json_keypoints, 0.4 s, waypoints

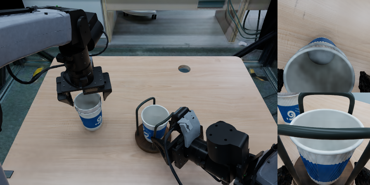R 279 24 67, 68 67 -30, 70 -71 1, 71. L 357 233 113, 13 3 -99, 24 -97 0, 87. Camera -55 86 554, 70 1 -71, 1 -100 0
{"right": {"points": [197.5, -56.5, 102.5, 247.0, 56.4, 66.4, 311.4, -8.5, 67.7]}, "left": {"points": [340.6, 229.6, 231.5, 369.6, 181.4, 112.7, 343.6, 285.4, 112.6]}}

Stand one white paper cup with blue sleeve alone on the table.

{"right": {"points": [197.6, -56.6, 102.5, 253.0, 50.3, 66.5, 305.5, -2.6, 67.6]}, "left": {"points": [339.8, 230.7, 230.7, 367.5, 184.8, 111.6, 342.6, 284.4, 111.8]}}
